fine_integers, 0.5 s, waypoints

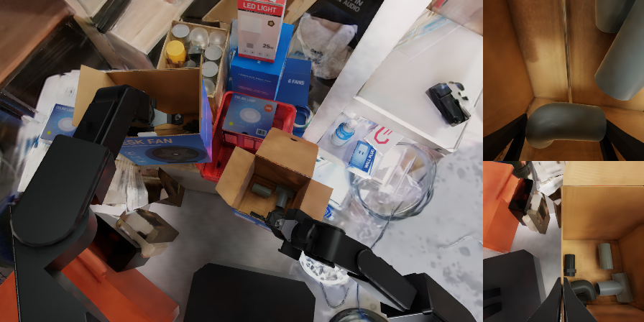R 387 21 307, 16 65 -75, 97 -26 -2, 2. L 607 416 285, 14 27 -95, -97 -15 -19, 68. Camera 349 86 976, 27 5 -96, 17 -99 0
38654,2129,30688,-20520,-15632,-7658,177,60733,41598,28479,-21758,18157,979,6770

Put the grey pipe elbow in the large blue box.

38650,2125,30710,-20518,-15639,-7652,0,60652,41615,27590,-21847,18225,1040,2717
